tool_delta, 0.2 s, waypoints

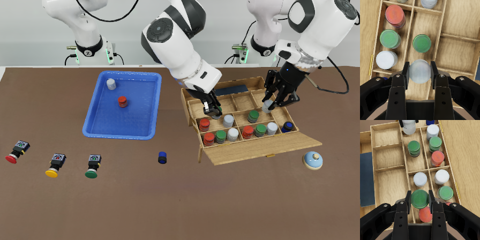R 127 696 543, 50 87 3, 4 1 -100, 33. L 301 708 576, -31 94 -11, -38 -1 93, 33. Camera 873, 1 81 58, 100 -1 0

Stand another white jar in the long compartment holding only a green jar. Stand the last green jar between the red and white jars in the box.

R502506506499499499487 L502496494502502501487
